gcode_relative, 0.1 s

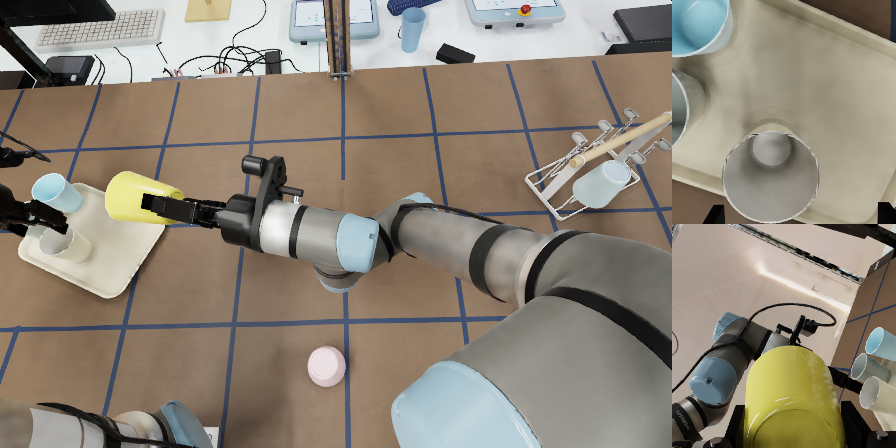R 441 260 326, 26 97 0, 40 -11 -91, 62. L 490 604 133, -3 -7 -100, -1 -100 7, 87. Camera 181 -22 795, 42 4 -91, -2 -100 -5

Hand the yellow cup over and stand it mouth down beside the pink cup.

T1 G91 G1 X0.0 Y0.0 Z0.0 A0.0 B0.0 C0.0 S21.5
T2 G91 G1 X0.0 Y0.0 Z0.0 A0.0 B0.0 C0.0 S87.8
